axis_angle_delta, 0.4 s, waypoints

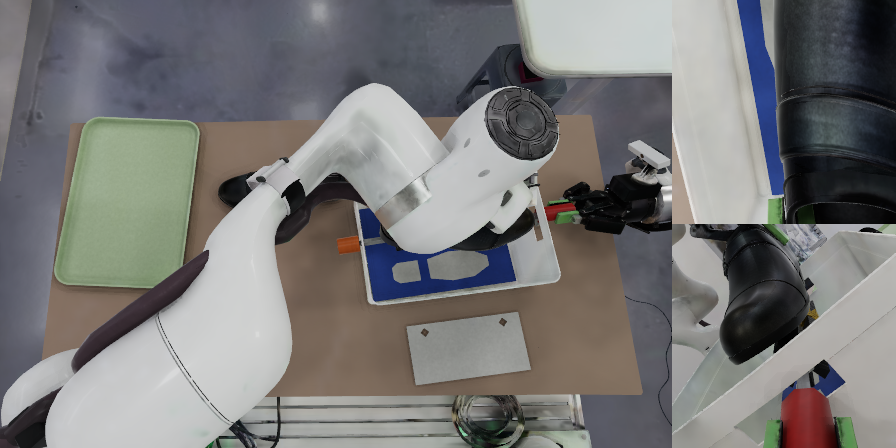R 500 -427 101, -12 99 1, 80 10 -59, 29. L 503 -156 193, 11 2 -99, -99 -7 -11, 5. Camera 305 3 847, 23 -1 -97, -2 -100 0

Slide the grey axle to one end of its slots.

right position: 0.1 0.1 -0.3; rotation: 0.10 -0.99 -0.01 37.0; gripper: 0.0
left position: 0.4 0.0 -0.1; rotation: 0.22 -0.97 -0.14 0.5; gripper: 0.0
